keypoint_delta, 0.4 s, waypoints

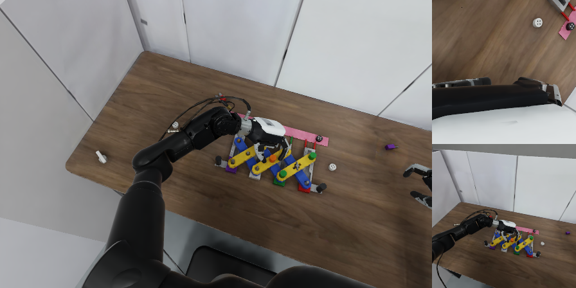R 536 670 207, -25 94 25, -26 -31 91, 39, tips -47 129 170, -44 183 167, -39 122 101, -55 121 97, -76 122 92. L 181 753 318, 14 79 -59, 99 -5 16, 39, tips 30 128 177, 28 183 175, 27 120 107, 46 120 106, 67 124 106. Camera 807, 0 90 44, 100 0 0

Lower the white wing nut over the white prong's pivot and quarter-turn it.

R500500500501502495497498506t500500500i500498500 L500495501512501504496503500t500500500i500500500
